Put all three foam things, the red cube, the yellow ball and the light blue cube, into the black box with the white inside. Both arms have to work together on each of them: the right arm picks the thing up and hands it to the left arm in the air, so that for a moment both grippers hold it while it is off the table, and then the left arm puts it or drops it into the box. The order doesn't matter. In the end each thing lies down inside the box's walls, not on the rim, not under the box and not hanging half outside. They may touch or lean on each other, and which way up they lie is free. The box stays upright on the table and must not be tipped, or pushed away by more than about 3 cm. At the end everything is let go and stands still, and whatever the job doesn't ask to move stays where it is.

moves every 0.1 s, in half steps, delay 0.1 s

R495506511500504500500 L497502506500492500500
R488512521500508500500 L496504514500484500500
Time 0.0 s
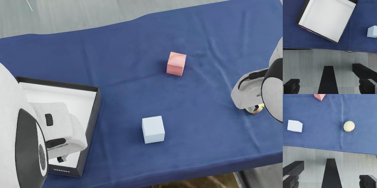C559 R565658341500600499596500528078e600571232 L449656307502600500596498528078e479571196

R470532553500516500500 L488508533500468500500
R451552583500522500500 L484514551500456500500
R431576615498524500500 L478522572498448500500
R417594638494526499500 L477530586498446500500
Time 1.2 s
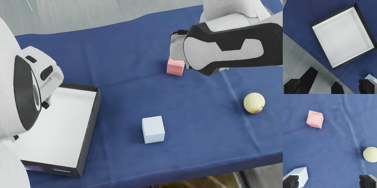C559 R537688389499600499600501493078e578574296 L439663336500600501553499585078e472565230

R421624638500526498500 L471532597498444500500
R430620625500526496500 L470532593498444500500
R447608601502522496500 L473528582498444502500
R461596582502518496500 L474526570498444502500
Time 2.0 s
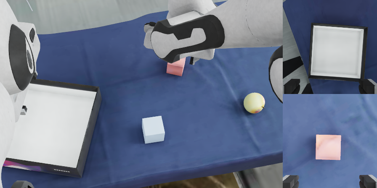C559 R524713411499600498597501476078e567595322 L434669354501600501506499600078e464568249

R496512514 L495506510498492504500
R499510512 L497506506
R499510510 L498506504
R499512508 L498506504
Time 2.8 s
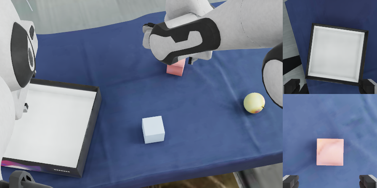C559 R524714412500600500597500475078e566597323 L433669355500600500502500600078e463568251

hold
hold
hold
hold
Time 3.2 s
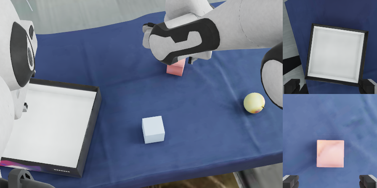C559 R524714413500600500597500475078e565598324 L433670355500600500502500600078e463569251

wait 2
R503514510
R507530525498502500500
R510554535
R511574543498504500500
R508580537
R503576530
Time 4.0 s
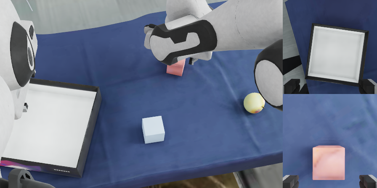C559 R526722416501600499596498473078e565603327 L433670355500600500502500600078e463569251

R498558522
R496540516
R497520512
R497506510
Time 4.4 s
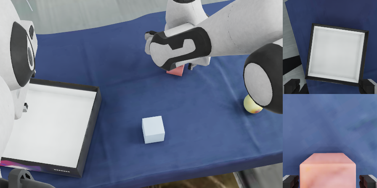C559 R526730418501600499596498473078e564609330 L433670355500600500502500600078e463569251

R499500508502500502495
R499498506502500502495
R499500506502500502495
R500500504500500502495
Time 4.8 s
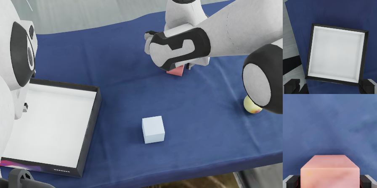C559 R526730419501600499596499473070e564610331 L433670355500600500502500600078e463569251

R500500502500500502495
R502502502500500502495
R500502502500500502495
R500502500500500502495
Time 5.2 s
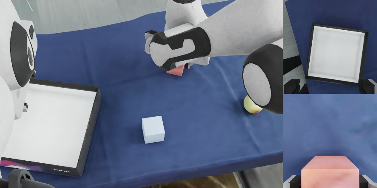C559 R526730419501600500596499473051e564610331 L433669355500600500502500600078e463569251

R498502500500500502495
R498500500500498502495
R496500500500498502495
R496500500500498502495
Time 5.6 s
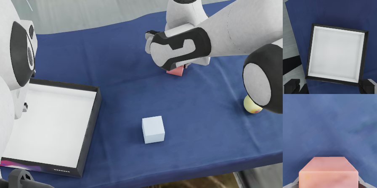C559 R526730419501600500596499473048e564610331 L433669355500600500502500600078e463569251

R496500498498500502495
R498500498498500502495
R498500498498500502495
R500500500498500500495
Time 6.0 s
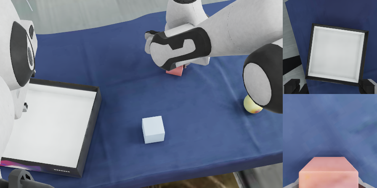C559 R526730419500600500596500473041e564610331 L433669355500600500502500600078e463569251

R500486498500500500508 L504504502501498490500
R498472498 L510508505500494478500
R493434491497498512500 L520516516500488460500
R490398483496498522500 L527524529500484444500
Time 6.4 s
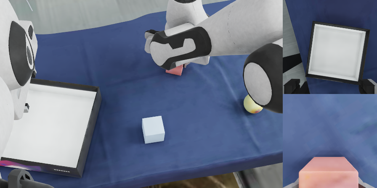C559 R525729420499600500596501473041e566609331 L435670355507600499499501600078e462569252

R484368466491494541500 L532530542501482436500
R482352446488492555500 L535536552502482430500
R474354421485490563500 L538538556502482430500
R468364404483488565500 L542536561502482428500
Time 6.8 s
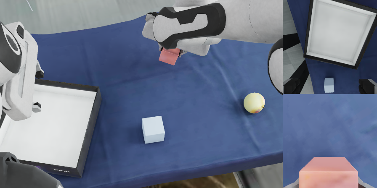C559 R519710419471596497593528475041e574601328 L441673358538592501489503599078e458571256

R456382389483486565500 L544532561502482428500
R445398381485484565500 L544528559502480428500
R433414376487484565500 L544524557502480428500
R427426373487484565500 L544522555504478428500
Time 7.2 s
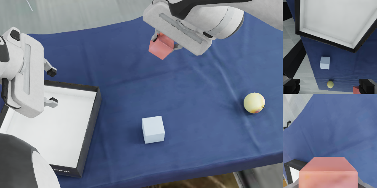C559 R509693408437577490577560477041e586592324 L449676363568573506481510598078e452576264

R423440373487484565500 L546520553504478428500
R419448374487484565500 L546520553504478430500
R412460382487484567500 L547516549504478430500
R405468389484484569500 L545514549504478428500
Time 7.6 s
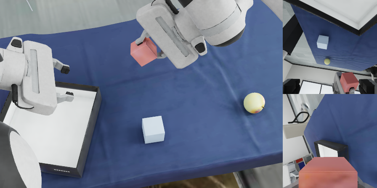C559 R495682393415549482552582477041e594591323 L457677367588546514476518595078e445582270

R406482403484484571500 L541512545504476428500
R411490416484484573500 L534510540504476428500
R423498435487488565500 L526510535503478438500
R433502450488490557500 L519510532504480448500
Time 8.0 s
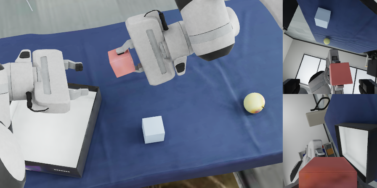C559 R482678381405517475524594475042e598598328 L465677371596514523474527593078e440588274

R449502468490492537500 L509508527504486466500
R460500476493494523500 L503506525504490480500
R474500481495494511500 L498504520503492490500
R482498480497494506500 L494502519505492494500
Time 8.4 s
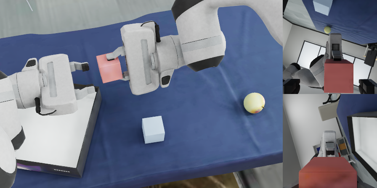C559 R476678380404501474509596472042e601607333 L467678372597502526474531592078e437591277

R488498479498494502500 L492504517505494494500
R488500477498494502500 L492506517504494496500
R491502475496494500500 L492506515502494496500
R491504475496494500500 L495508513502494496500
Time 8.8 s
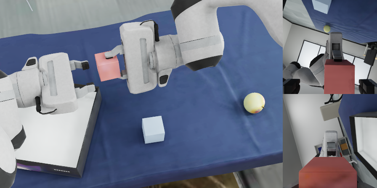C559 R476678380403500474508596472042e600608334 L467677373596502527474530592078e436592277

R492506477496494500500 L497508510
R496506481496494500500 L497508508
R499506488 L500504504
R503506494
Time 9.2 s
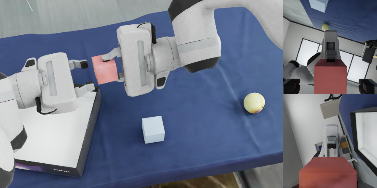C559 R474678377404499471508596472042e600608334 L466679374596500529472530591078e435593278

R504506498
R504504500
hold
hold
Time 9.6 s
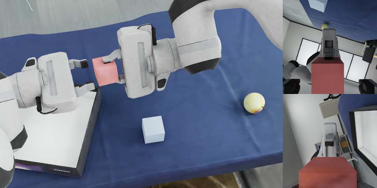C559 R475678377404499471508595471042e600608334 L466678375596499529473530591078e435593278

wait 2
L520500504
L541502511
L559502516
L569504518
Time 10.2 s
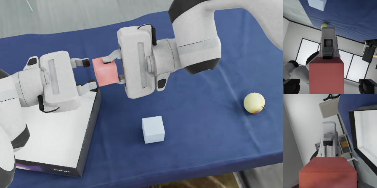C559 R475678377404499471508595470042e600608334 L469678376596499529472530591078e436593278

L559506512
L546508507
L524508501500500502495
L510508497500500502495
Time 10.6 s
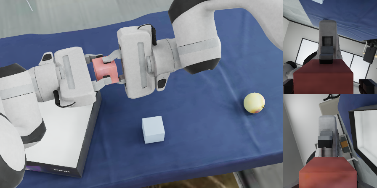C559 R475678377404499471508595470042e600608334 L477678378596499529473530592075e438593280

L504508496500500502495
L504508496500500502495
L504508496500500502495
L504508496500500502495
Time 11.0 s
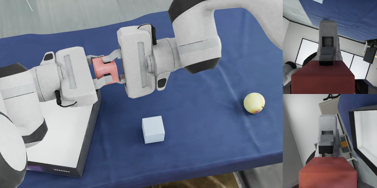C559 R475678377404500471509595471042e600608334 L477678378596500529473530592060e438593280

L504506496500500500495
L504506496500500500495
L502504498500500500495
L500502500500500500495
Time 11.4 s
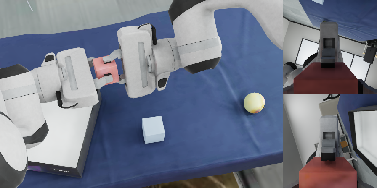C559 R475678377404500471509595471042e600608334 L478679378596500529473530592052e439593280

L498500500500498500495
R498498498 L496500502500498500495
L498498500500500500495
L498498500500500502495
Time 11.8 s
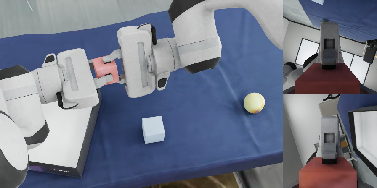C559 R475679378404500471509595471042e599608334 L478679378596499529473530591041e439593280

R500496498 L498498502500500502495
R500496498 L498498502500500502495
R500496498 L498498502500500502495
R500496498 L498498502500500502508
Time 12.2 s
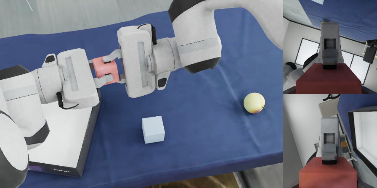C559 R475679378404500471509595471042e599608334 L478679378596499529473530591041e439593280

R500498498
R500498498
hold
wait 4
R502500496500500500537
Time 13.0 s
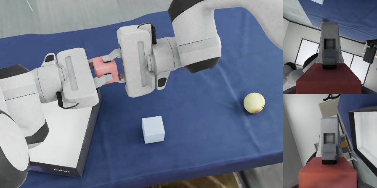C559 R475678378404500471509595471041e599608334 L478678378596500529472529592041e439593280

R504500498500500500537
R514502502500502498524 L489500495
R523504509 L481498490
R543508509505502492500 L450498480500508514500
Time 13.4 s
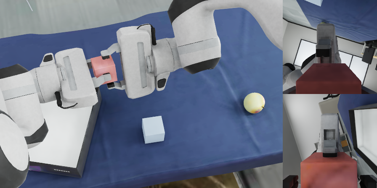C559 R475678377405499470509595470078e600607334 L476679378595501530471529591041e439592279

R560512505507500487500 L423496471503516530500
R571522494516498468500 L397494465503522547500
R576532484522496450500 L385492463504526559500
R573540476527496435500 L383496465501528564500
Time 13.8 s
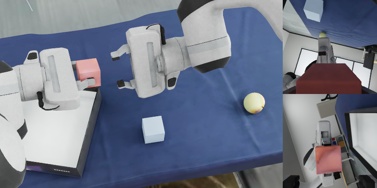C559 R484680376405508469517595474076e602602330 L462680375595520524472521594041e439590277

R570546469530496425500 L385502469501528566500
R564548465535498421500 L388514472501528566500
R560552462535498419500 L392524474501528566500
R556556462537498420500 L396540477499528566500
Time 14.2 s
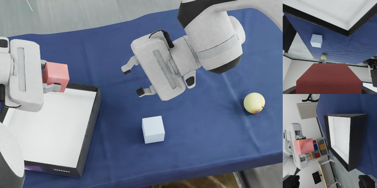C559 R492686372413538468544589485076e598591322 L445680371586549515478510597041e441587274

R554558464537496422500 L396550479501528566500
R550560467537496424500 L400566479501530566500
R547560471536496425500 L404578479501532566500
R543562477538496428500 L416594481501532566500
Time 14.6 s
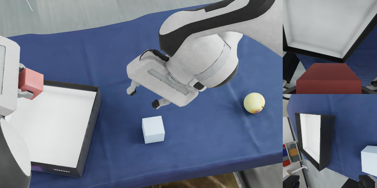C559 R499697364439575473577563500076e586581311 L425687369560579506488502599041e443586274

R536562482538496430500 L426606482501532566500
R527558489538496432500 L442624482501532566500
R519552494537496434500 L454638479499532564500
R510542501537496438500 L468640478499530562500
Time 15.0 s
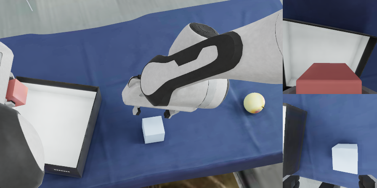C559 R505708359473595484595529511076e574579305 L413700369528596503502496600041e446588278

R503534506535496441500 L476638479497528560500
R497520512528498461500 L486626478495520544500
R492512515520498478500 L492614481495512528500
R492504521511500491500 L496598481495506513500
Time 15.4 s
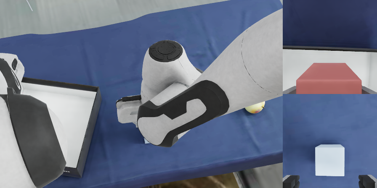C559 R506713357499600496599502515076e565579302 L410716369503600503514496599041e449592284

R493500523506500497500 L494584481493502505500
R493498523 L494568481492500503500
R490500519 L498554484492500501500
R486500517 L499542488494502501500
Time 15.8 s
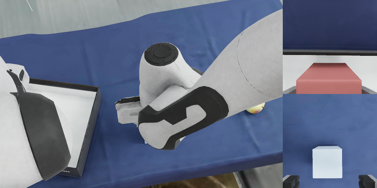C559 R507713358500600498599500514076e564579301 L409724367500600503515497599041e449596288

R486500515 L501534490494502501500
R487502513 L501530490494502499500
R491504509 L501530490492502499500
R496506504 L501530490492502499500
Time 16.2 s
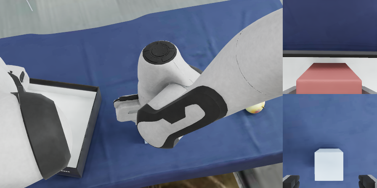C559 R506712360500600500599500515076e564579301 L409724368500600503515497599041e449597288

R498506502 L501530488492502499500
R500504500 L501528490494500499500
L501520494
L500508498
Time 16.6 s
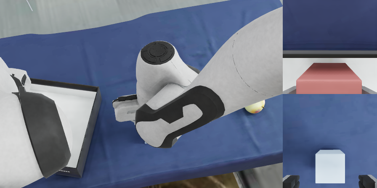C559 R506713360500600499599500515076e563580302 L410727366500600501516499599041e449598289

hold
L500494500
L500494498
L502496496
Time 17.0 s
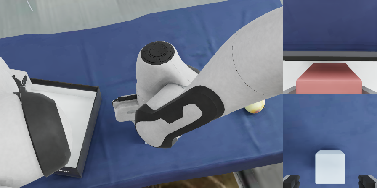C559 R506713360500600499599500515076e563580302 L409728367499600501515499599041e449599290

L502496496
L504496496
L504496498
L504496498
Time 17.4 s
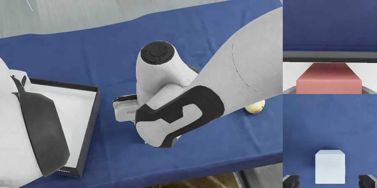C559 R506713360500600499599500515076e563580302 L409728366500600500515500599041e448599290

L502494498
L500494498
L500496498
L500496498
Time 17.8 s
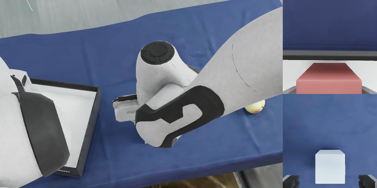C559 R506713360500600499599500515076e563580302 L409728367500600501515499599041e448599289

hold
hold
L502500496
L502502496
L502502496
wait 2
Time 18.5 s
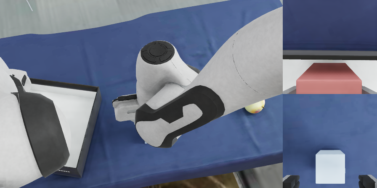C559 R505713360500600499599500515076e563580302 L410728366500600500515500599041e448599289

hold
R500530498 L500498500500500500537
R500558498 L500498500500500500537
R500584498 L500500500500500500524
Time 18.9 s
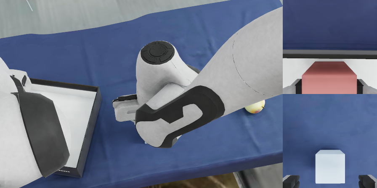C559 R506714360501600499599499515076e562581303 L410728366500600500515500599075e448599289

R498602502
R493592507
R491576511
R488550517
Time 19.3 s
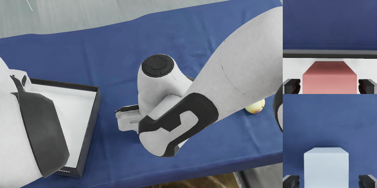C559 R507725358502600497599498515076e559585307 L410728366500600500515500599077e448598289

R486530519506500505500
R486518519506500503495
R488514517506500503495
R488514515504500502495
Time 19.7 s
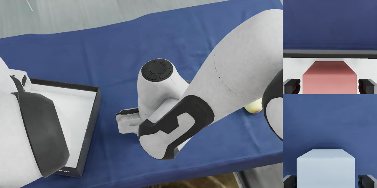C559 R507727358502600498599499515071e558587309 L410728366500600500515500599077e448598289

R491516513504500502495
R493516511504500502495
R495514510502500502495
R495508506500500502495
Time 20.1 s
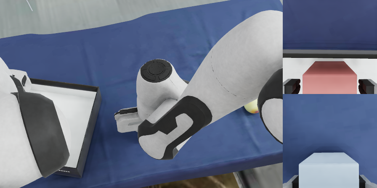C559 R506729360501600500599499515062e557588309 L410728366500600500515500599077e448598289

R498504502500500502495
R498498502500500500495
R500498500500500500495
R502496498500500500495
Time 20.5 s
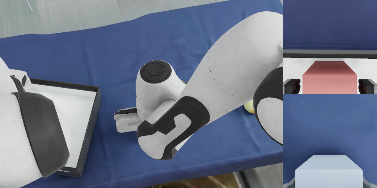C559 R505729360500600500599500515046e556589310 L410728366500600500515500599077e448598289

R502496498500500500495
R502496498500500500495
R502496498500500500495
R502496498500500500495
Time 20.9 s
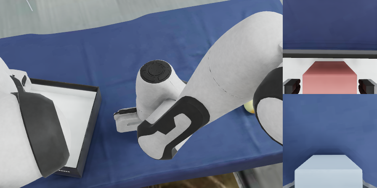C559 R505729360500600500599500515046e556589310 L410728366500600500515500599077e448598289

R502496498500500500495
R502488498500500500508 L500490502
R502480498 L500478502
R500458498497500508500 L502450502500500498500
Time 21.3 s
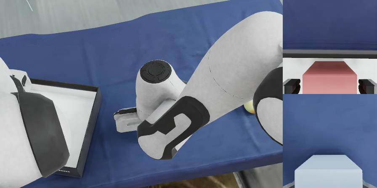C559 R505729361500600500599500515046e557589310 L410728366500600500515500599077e449598288

R498438498492502517500 L504422500498498496500
R498420498484502532500 L510396499498492480500
R500408498479502544500 L517382496496486463500
R502406500478502550500 L525378497498480447500
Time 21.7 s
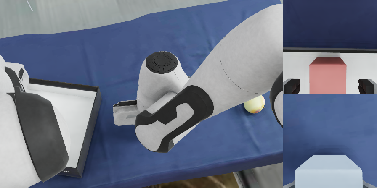C559 R502721362487599495598514512046e564586311 L411717366507600498512501599077e448593284

R502406500478502554500 L528380499499478437500
R494412499476500554500 L538388504499480434500
R486414498476500556500 L547396509501480432500
R478418502476498556500 L563406515501480432500
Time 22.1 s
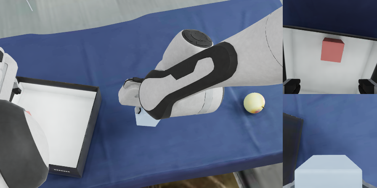C559 R502709364463592488592538507046e578583312 L415701365533594498501502600077e445588278

R469420505476498558500 L572412518501480432500
R459424512475498560500 L584422519501478434500
R449426521475500564500 L590428520501476434500
R441428528475500568500 L596438521499476434500
